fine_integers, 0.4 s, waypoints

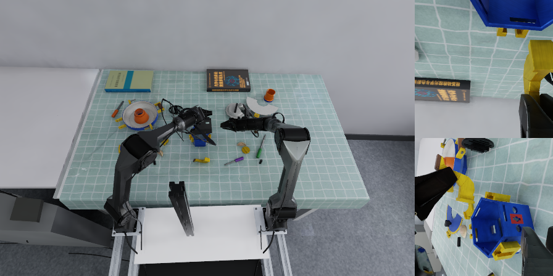R 413 -108 91, 25 84 -48, 19 -53 -82, 15. L 452 30 136, 65 4 -76, -8 100 -2, 9. Camera -194 -8 968, 52 -2 -85, -1 -100 2
41323,-10779,9141,-20986,-496,-3884,1484,45248,2954,13604,-1065,24308,153,862

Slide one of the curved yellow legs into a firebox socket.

41123,-10778,9141,-20908,-472,-3863,1546,46240,1548,13604,-211,23781,175,0
